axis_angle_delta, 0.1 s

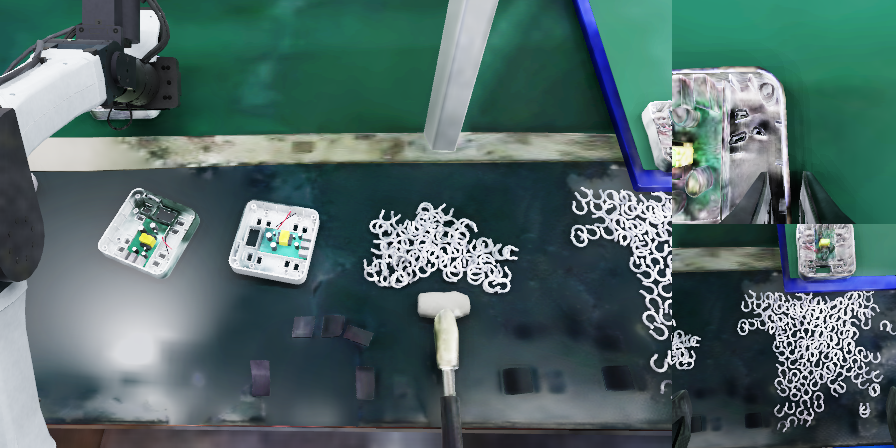R 275 -356 308, 47 -1 -88, -1 -100 1, 98. L 567 290 15, 54 2 -84, 2 -100 -1, 17. Camera 21 13 712, 43 2 -90, 1 -100 -2

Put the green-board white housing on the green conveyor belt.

right position: 0.0 0.0 0.0
left position: -0.9 -0.2 4.3; rotation: 0.04 -0.06 -1.00 1.0; gripper: 2.4
